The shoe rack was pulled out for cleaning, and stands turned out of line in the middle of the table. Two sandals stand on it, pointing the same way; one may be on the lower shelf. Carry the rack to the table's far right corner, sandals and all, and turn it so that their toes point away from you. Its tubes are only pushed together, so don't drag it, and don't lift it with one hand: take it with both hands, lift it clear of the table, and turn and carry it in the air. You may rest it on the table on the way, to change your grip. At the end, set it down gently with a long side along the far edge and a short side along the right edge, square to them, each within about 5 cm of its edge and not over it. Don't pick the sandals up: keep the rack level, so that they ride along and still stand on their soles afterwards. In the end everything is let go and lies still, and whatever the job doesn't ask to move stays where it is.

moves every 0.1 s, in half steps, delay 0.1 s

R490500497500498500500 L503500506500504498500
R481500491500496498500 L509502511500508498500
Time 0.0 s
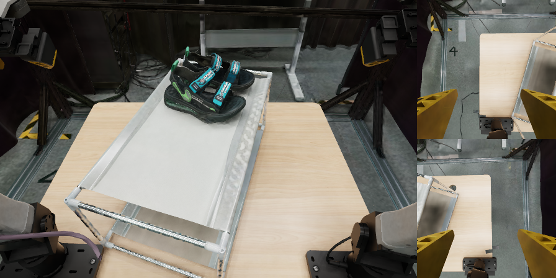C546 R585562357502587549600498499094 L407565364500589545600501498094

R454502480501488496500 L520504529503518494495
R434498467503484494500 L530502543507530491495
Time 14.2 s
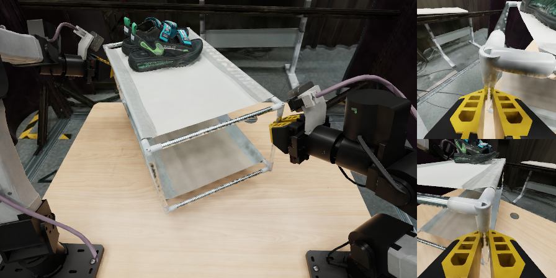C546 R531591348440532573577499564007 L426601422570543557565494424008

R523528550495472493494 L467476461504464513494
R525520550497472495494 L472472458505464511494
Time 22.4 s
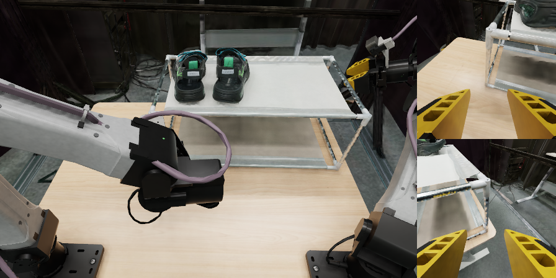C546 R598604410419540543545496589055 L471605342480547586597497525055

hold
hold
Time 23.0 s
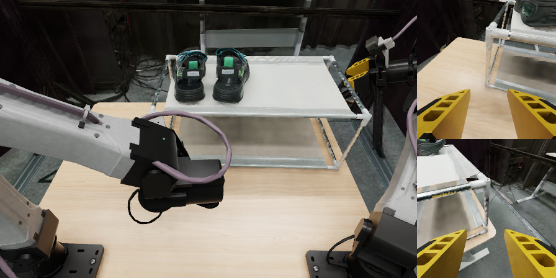C546 R598604410419540543545496589055 L471605342480547586597497525055

hold
hold
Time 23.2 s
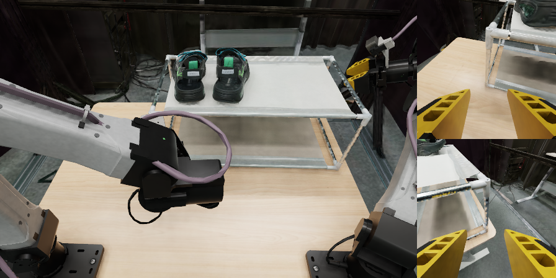C546 R598604410419540543545496589055 L471605342480547586597497525055

done
